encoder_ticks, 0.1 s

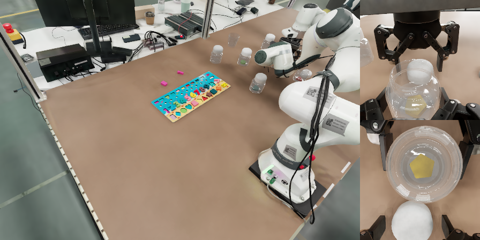R joints 6 29 25 -128 -25 152 -50, 449 -235 17, 0 0 -100, 98 18 -1, 87. L joints -75 60 30 -91 -135 127 134, 450 -154 39, 5 -90 -42, -100 -6 0, 77. Camera -45 1146 775, 48 -46 -75, -62 -78 8
2111,2374,2338,597,1763,3773,1476,87,1192,2726,2394,1013,515,3495,3570,77

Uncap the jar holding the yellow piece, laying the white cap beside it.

2094,2345,2359,589,1786,3754,1462,88,1191,2725,2393,1012,512,3497,3572,88
